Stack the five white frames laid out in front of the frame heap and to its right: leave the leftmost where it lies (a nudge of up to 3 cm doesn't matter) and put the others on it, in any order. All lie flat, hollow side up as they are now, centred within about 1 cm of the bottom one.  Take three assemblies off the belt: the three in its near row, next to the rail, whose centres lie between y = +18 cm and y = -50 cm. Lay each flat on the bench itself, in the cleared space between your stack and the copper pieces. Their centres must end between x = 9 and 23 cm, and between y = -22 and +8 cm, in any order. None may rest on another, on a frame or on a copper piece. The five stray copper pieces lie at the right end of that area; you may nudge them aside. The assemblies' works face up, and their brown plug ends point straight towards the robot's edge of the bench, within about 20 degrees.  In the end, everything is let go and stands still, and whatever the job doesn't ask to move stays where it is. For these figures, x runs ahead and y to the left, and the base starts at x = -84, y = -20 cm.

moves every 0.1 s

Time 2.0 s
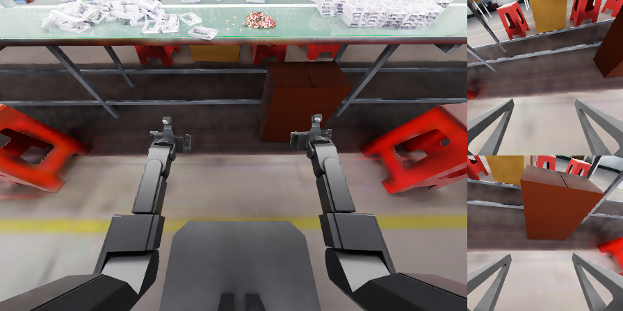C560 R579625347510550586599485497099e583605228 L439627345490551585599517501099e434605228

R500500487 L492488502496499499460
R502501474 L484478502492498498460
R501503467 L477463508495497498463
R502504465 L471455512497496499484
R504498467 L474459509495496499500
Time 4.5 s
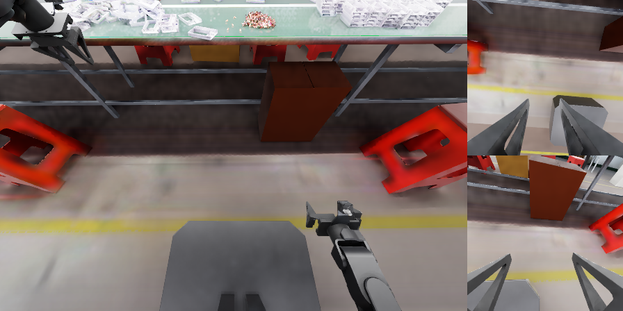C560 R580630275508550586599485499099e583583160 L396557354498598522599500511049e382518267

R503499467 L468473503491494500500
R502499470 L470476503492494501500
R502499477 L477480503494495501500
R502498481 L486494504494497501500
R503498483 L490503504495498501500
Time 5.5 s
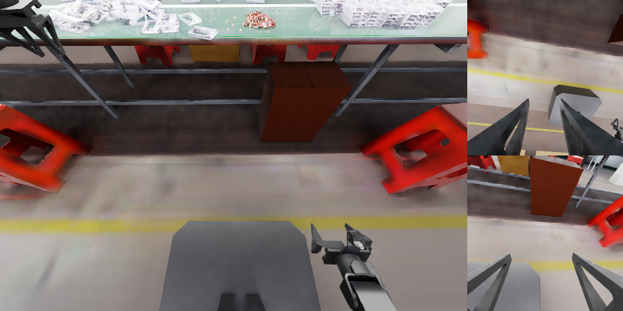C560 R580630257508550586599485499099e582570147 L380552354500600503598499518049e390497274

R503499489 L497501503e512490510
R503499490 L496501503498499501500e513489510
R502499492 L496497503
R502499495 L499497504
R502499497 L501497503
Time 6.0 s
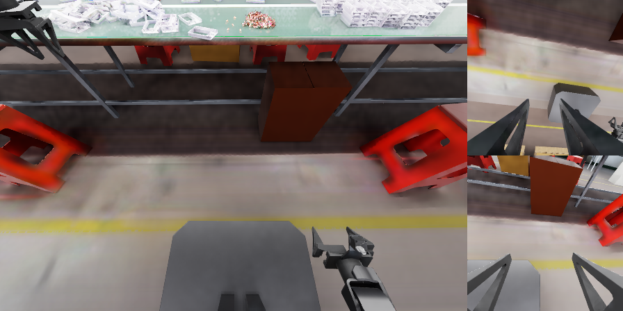C560 R580630255508550586599485499099e581569146 L379553354501600500598499519049e393494277

R502499497 L502497503
R502499497 L502497503
R502499497 L502497503
R502499497 L501498502
R501499499
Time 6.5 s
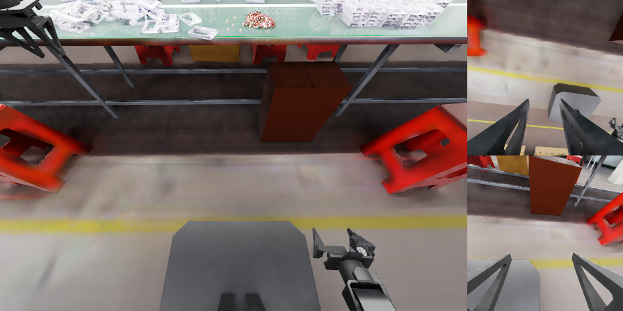C560 R580630254509551586599485498099e581568146 L379552355500600500598500519049e394494277

R501498500
hold
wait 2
B505497498
B509495498
B513493497
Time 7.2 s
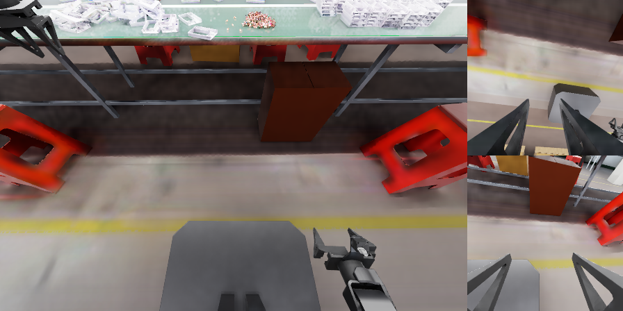C560 R581630255509551586599485498099e581568146 L379552355500600500598500519049e394494278

B517491498
B518490497
B519490497
B519490497
B519490497
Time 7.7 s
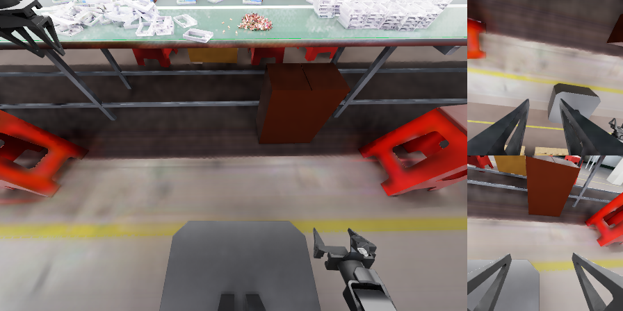C560 R577633259509551586599485498099e577571150 L375555359500600500598500519049e390497281

B519490498
B519490498
B518490498
B518490497
B518490497
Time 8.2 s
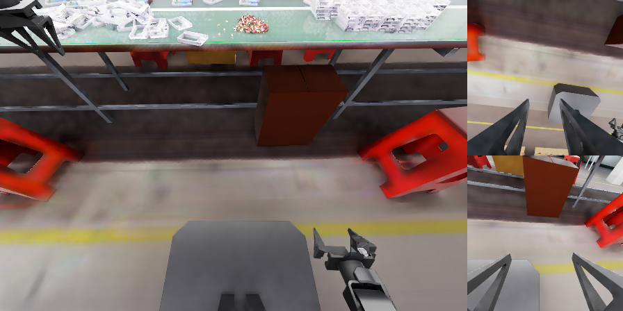C560 R578631261510551586599485498099e578569152 L377553362500600500598500519049e392495284

B518490497
B519490497
B519489497
B519489498
B519489498
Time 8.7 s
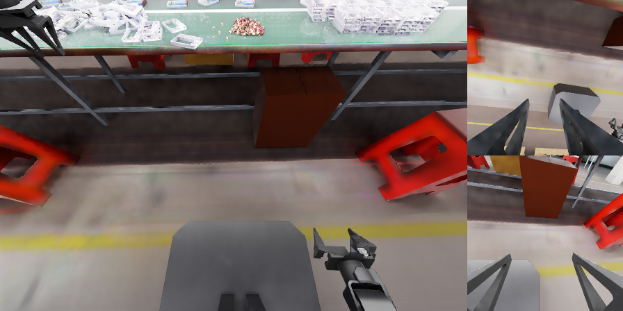C560 R578628258510551586599485497099e577566149 L377550360500600500598500518049e391492283

B519490498
B519490497
B519490497
B518490497
B518490497
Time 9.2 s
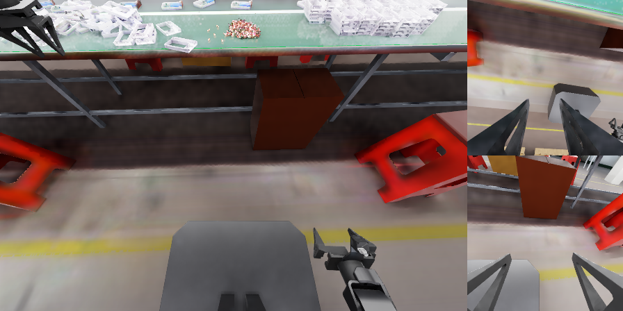C560 R580631258510551586599485497099e580569149 L380554359500600500598500519049e394495282

B518490497
B519490498
B519490498
B519490497
B519490497
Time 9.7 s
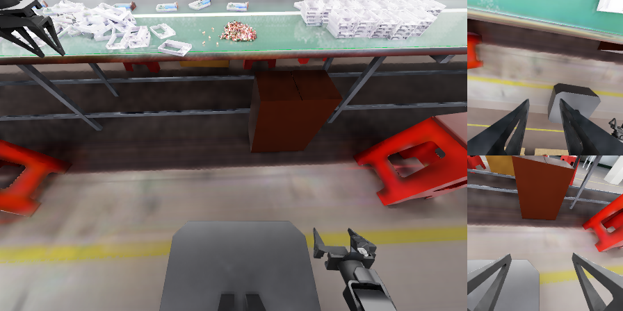C559 R580631261509551586599485498099e580569153 L379553362500600500598500519049e393495284

B519490497
B518490497
B518490498
B518490498
B519490498
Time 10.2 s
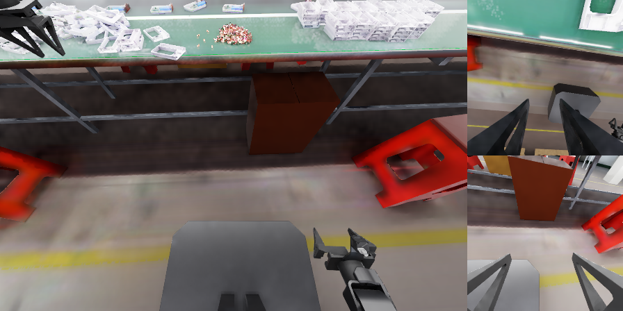C560 R578628259510551586599485498099e578566151 L377550360500600500598500519049e392492283

B519490497
B519490497
B519490497
B519490497
B519490497
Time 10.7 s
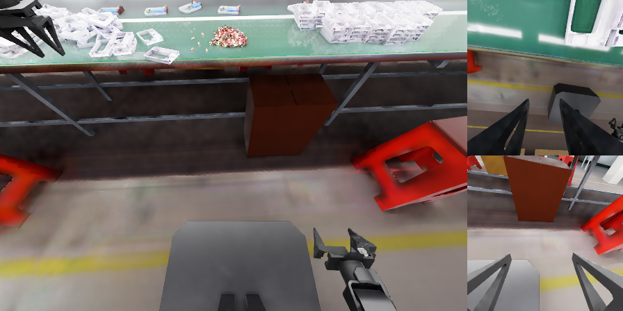C561 R576633252511551586599485496099e574571143 L376555356500600500599500517049e389497279

B519490498
B518490498
B518490497
B518490497
B518490497
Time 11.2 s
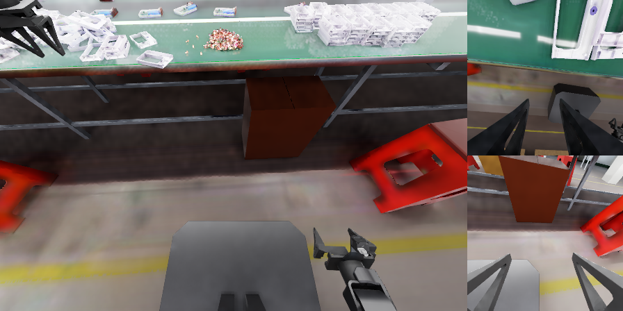C560 R578632260510551586599485498099e578570151 L377554361500600500598500519049e392496283

B519490498
B519489498
B519489498
B519489497
B519490497
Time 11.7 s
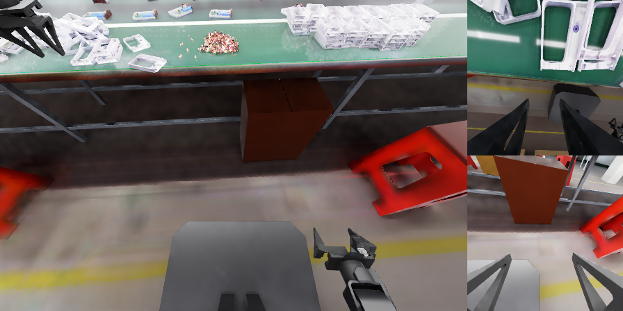C560 R577631258511551586599485496099e575569149 L377553361500600500598500517049e390495284

B519490497
B519490497
B519490497
B518490497
B518490498
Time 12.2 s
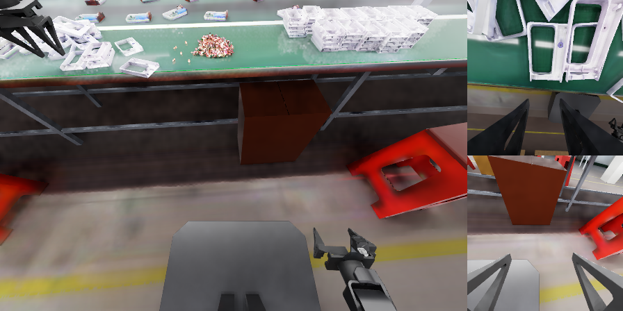C560 R578630261509551586599485498099e579568152 L376552360500600500598500519049e391494283

B518490498
B519490497
B519490497
B519490497
B519490497
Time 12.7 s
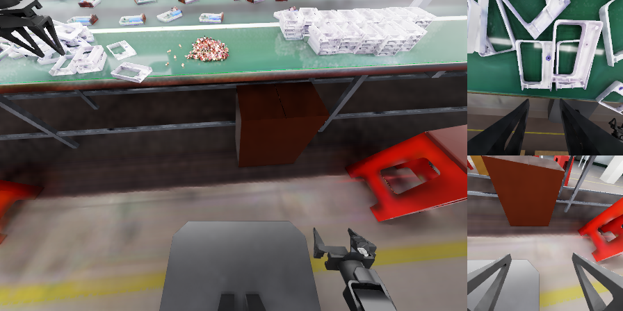C561 R577634261509551586599485498099e577572152 L375556361500600500598500519049e390498283

B519490497
B519490498
B519490498
B518490497
B518490497
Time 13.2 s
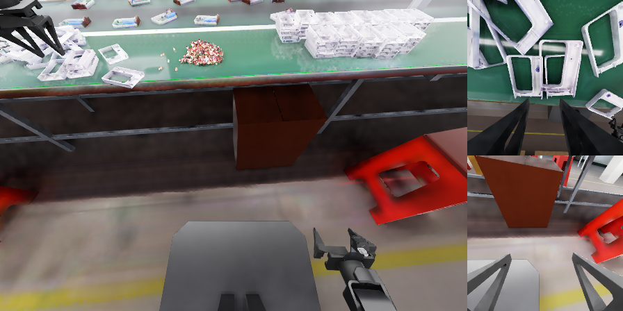C560 R577632258510551586599485497099e577570149 L376554359500600500598500518049e391496282

B518490497
B519490498
B519490498
B519490497
B519490497
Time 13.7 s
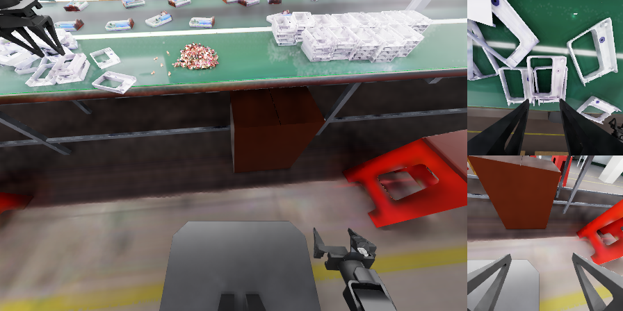C560 R576625260510551586599485498099e576563151 L375548361500600500598500519049e389490283

B519490497
B519490497
B519490498
B518490498
B518490497
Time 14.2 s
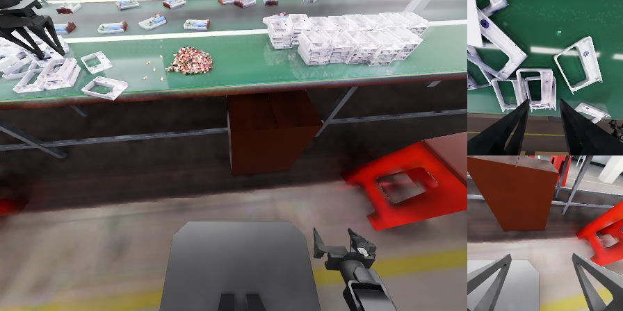C560 R578631259510551586599485497099e577569150 L378554362500600500598500518049e392496284

B514492498
B510494499
B506497499
hold
hold
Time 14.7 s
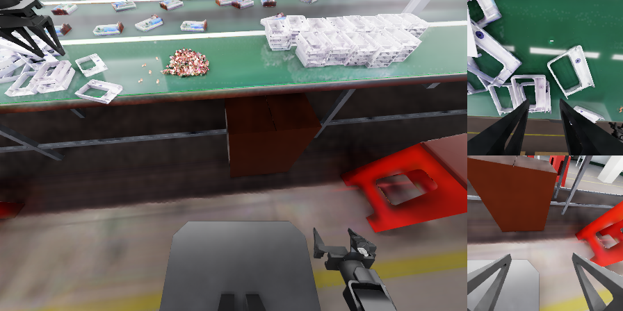C560 R575632259510551586599485497099e574570150 L374554361500600500598500518049e388496283

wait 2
L499507497
L498512495
L498516493
L497513493
L494513491
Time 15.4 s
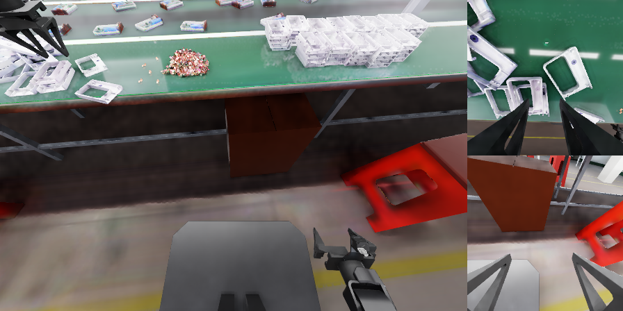C560 R575632259510551586599485497099e574570150 L376555361500600503599499516049e388496283

L494515491
L494517491
L494518491e498503498
L494519490e498503498
L493515490
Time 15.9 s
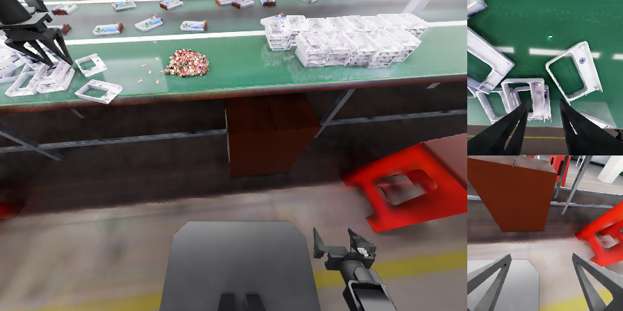C560 R575632259510551586599485497099e574570150 L375560360500600502599499517049e387497282

L495510493
L495507494
L496506495
L496506495
L495506495
L495505495
L496505496
L498504497
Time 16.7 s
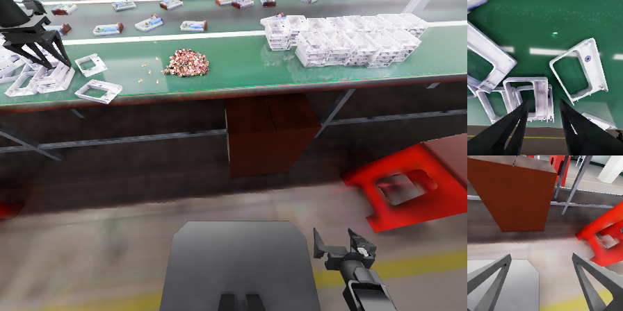C560 R575632259510551586599485497099e574570150 L374561359500600502599499517049e387497281

L500504498
L500503499
L499502499
hold
hold
hold
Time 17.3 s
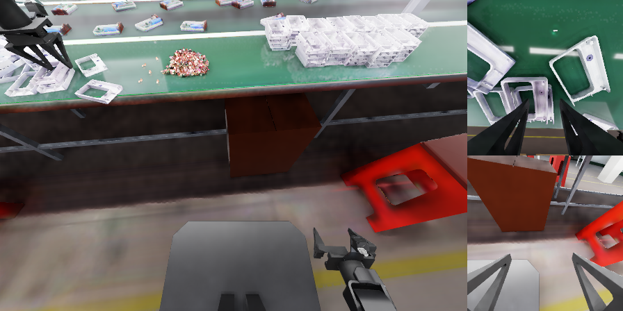C560 R575632259510551586599485497099e574570150 L374562358500600501599499517049e386497281

L499500500500499500460
L499500500500499500460
L500500500500500500473
L500500500500500500490
L500500500500500500490
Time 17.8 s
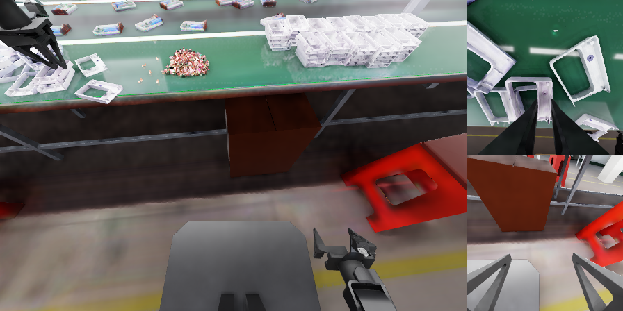C560 R575632259510551586599485497099e574570150 L374562358500600501598499517020e386497281

L500500500500500500490
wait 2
L498493498
L495485497
L483484490
L474486487
L475488487
L479492491
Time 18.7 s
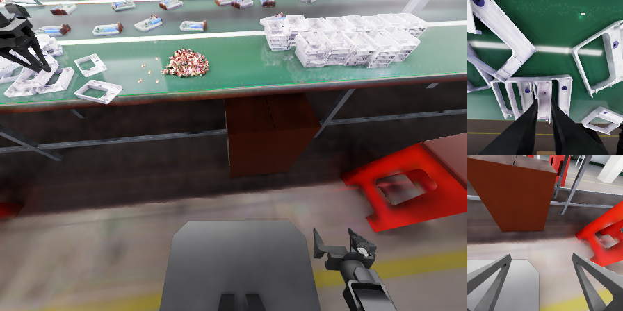C560 R575632259510551586599485497099e574570150 L367561353501600499598499518020e383497277

L485492494
L485492494
L486493495
L488492496
L492495499
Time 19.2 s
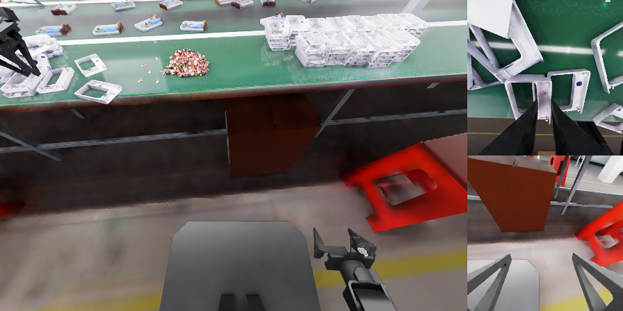C560 R575632259510551586599485497099e574570150 L361561349501600500599499517020e381498274

L495498500
L496500500
L496502499
L496502500
L497502500
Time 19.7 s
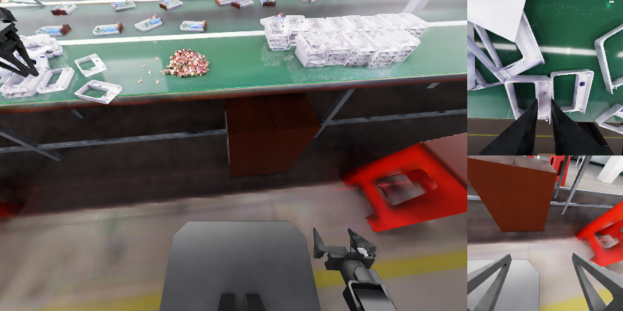C560 R575632259510551586599485497099e574570150 L360561349501600501598499517020e380498274

L498501500
hold
hold
hold
L499501500500500500531
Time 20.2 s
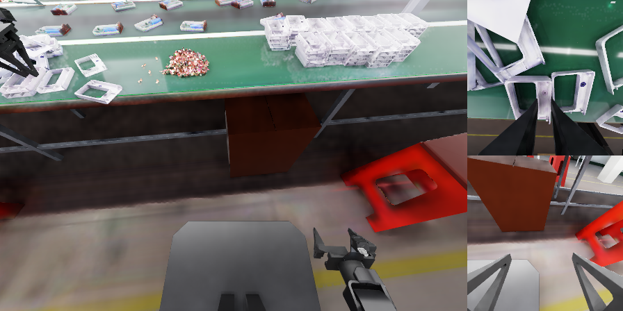C560 R575632259510551586599485497099e574570150 L360561349501600501598499517023e380498274

L499501500500500500531
L500500500500500500523
L500498500500500500505
L500498501
L500498501
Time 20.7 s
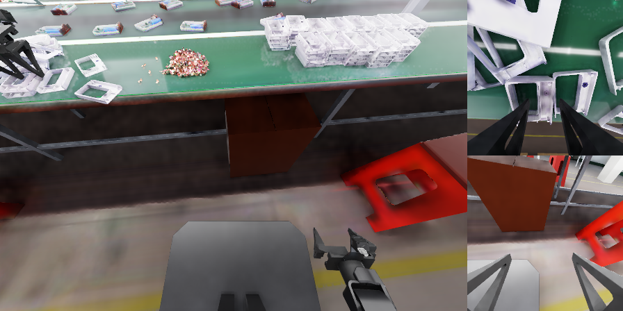C560 R575632259510551586599485497099e574570150 L359562349501600501598499518048e380498274

hold
L502492501
L502485502
L511483509501496500500
L519479519502491501500
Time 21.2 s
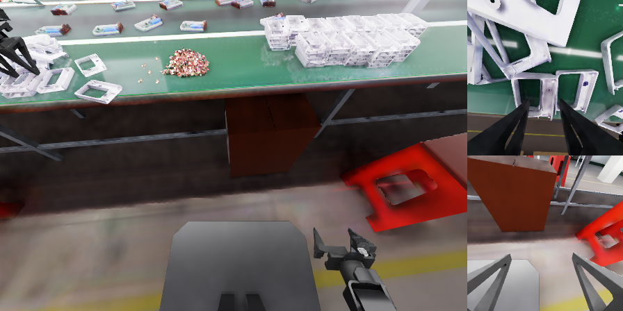C560 R575632259510551586599485497099e574570150 L358560348500600500597500525048e381497274

L529485525501490500500
L541491533501491500500
L536495529501493500500
L534499526501492500500
L532503525500489500500
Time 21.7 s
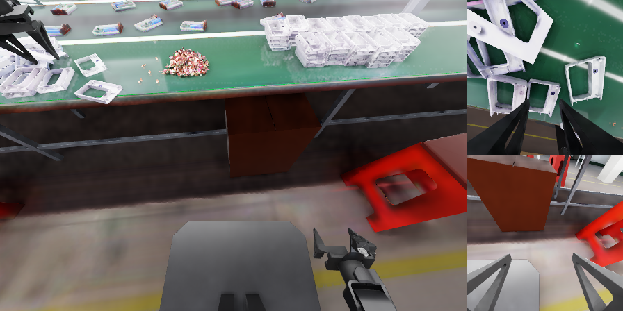C560 R575632259510551586599485497099e574570150 L371557359499600500589500545048e389495283

L532505524500491500500
L532505525500492499500
L528504522501491499500
L525504521501492500500
L524503517501495499500
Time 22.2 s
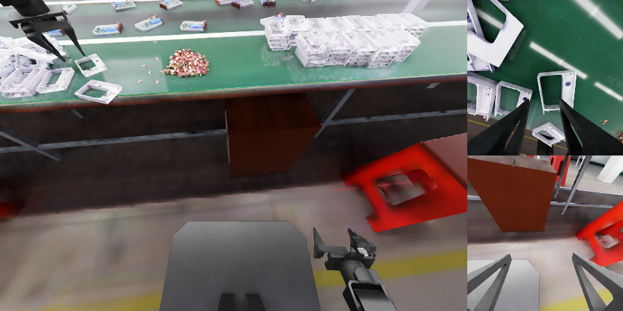C560 R575632259510551586599485497099e574570150 L381559367499600500581501559048e398497293

L517502512501497499500
L514503510500498499500
L513504510500497499500
L516504510500497499500
L516504509
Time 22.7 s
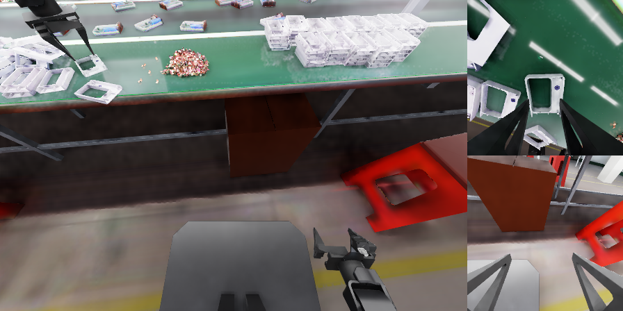C560 R575632259510551586599485497099e574570150 L385560371498600500577502564048e404498297

L514503509501499498500
L513504508501498498500
L514504508500498499500
L513503507
L512502506
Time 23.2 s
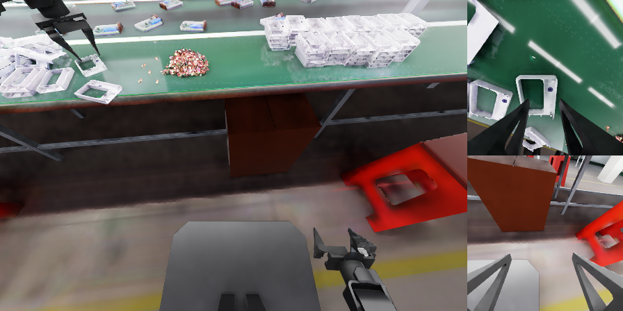C560 R575632259510551586599485497099e574570150 L387561373498600500574501567048e407500300

L509501504
L507501503
L508501503
L508501503
L505501502
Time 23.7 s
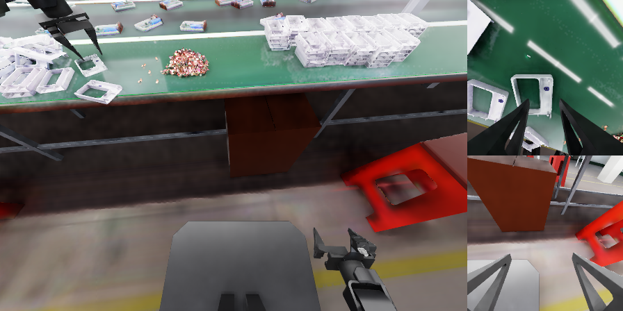C560 R575632259510551586599485497099e574570150 L389562374499600500575501567048e408500300

L502500501
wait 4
L501503500
L501506500
L501509498500499500500
L501510498
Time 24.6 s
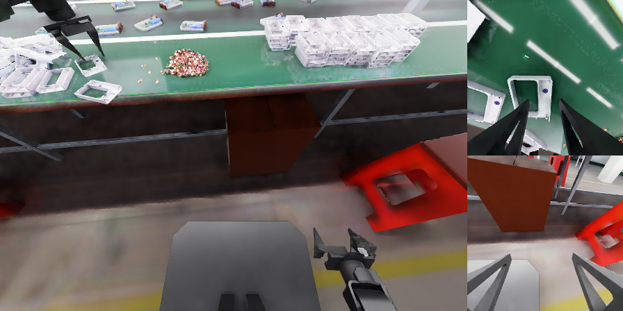C560 R575632259510551586599485497099e574570150 L389563374499600501573500568048e408501300

L501509497
L500506497
L500504498
hold
L498501498
L497501498
L498501498
L499501499
hold
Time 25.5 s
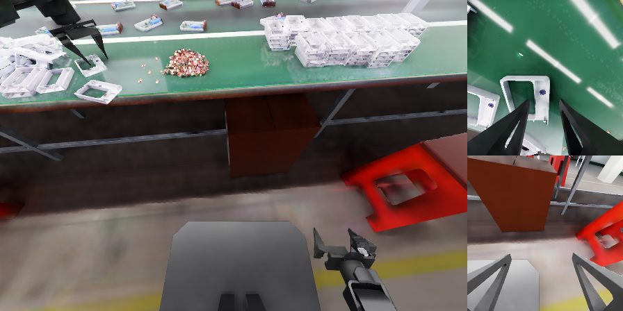C560 R575632259510551586599485497099e574570150 L391565374499600501574500567048e408501301

L500501499500500499461
L500500499500500499461
L499501499500500500473
L498500499500500500490
L498500499500500500490
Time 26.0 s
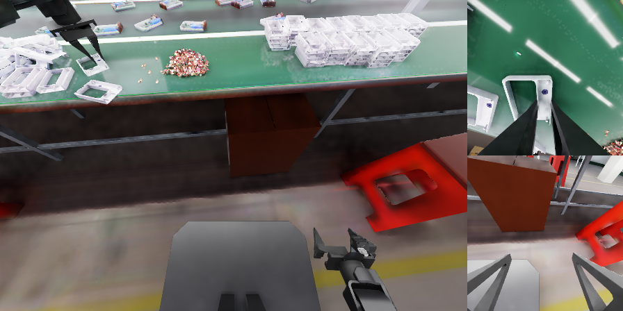C560 R575632259510551586599485497099e574570150 L391565375500600501574500567020e407501300

L498500499500500500490
L498500499
L498500499
L497493498
L497485498
L488478491500505501490
L480474486501511501490
L470475480502512501490
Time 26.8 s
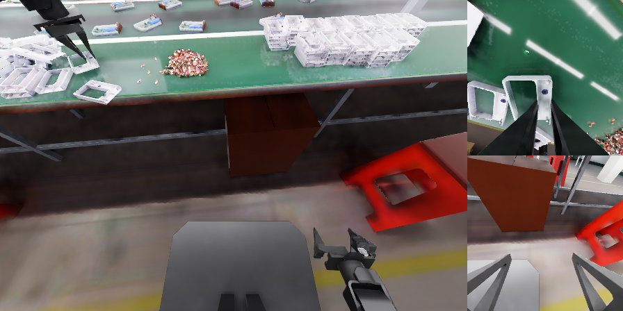C560 R575632259510551586599485497099e574570150 L387561370501600500581499559020e402499296

L468481477502512501490
L474488478500511501490
L475490479500511501490
L474491479501512501490
L474493479501510501490
